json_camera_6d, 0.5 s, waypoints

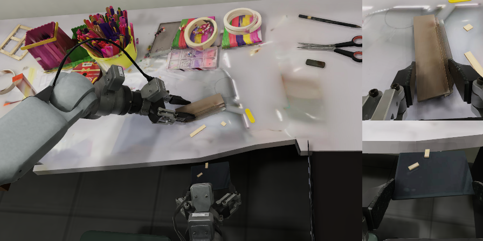R 67 146 915, 14 -39 91, 98 -11 -19, 91. L 21 -26 1007, 84 11 53, 24 80 -55, 38. Camera 851, -22 -50 -84
{"right": {"position": [0.067, 0.146, 0.915], "rotation": [-0.173, -0.914, -0.367, 0.976, -0.108, -0.191], "gripper": 0.091}, "left": {"position": [0.021, -0.026, 1.007], "rotation": [0.481, -0.595, -0.644, 0.243, 0.797, -0.554], "gripper": 0.038}}

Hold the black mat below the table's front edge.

{"right": {"position": [0.073, 0.164, 0.941], "rotation": [-0.174, -0.916, -0.362, 0.975, -0.110, -0.191], "gripper": 0.080}, "left": {"position": [0.022, -0.021, 1.009], "rotation": [0.484, -0.598, -0.639, 0.240, 0.793, -0.560], "gripper": 0.024}}
